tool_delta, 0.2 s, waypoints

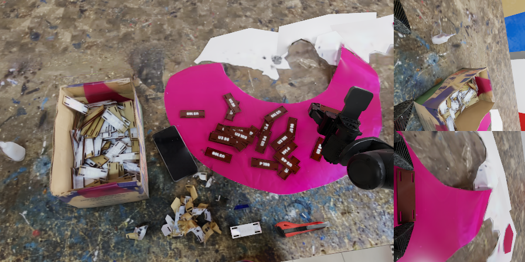R 426 727 428, 35 59 73, 91 -2 -42, 79. L -477 516 46, 18 59 79, 98 -2 -22, 95. Camera 757, 0 90 44, 100 0 0

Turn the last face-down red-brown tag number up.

R508506493510487494490
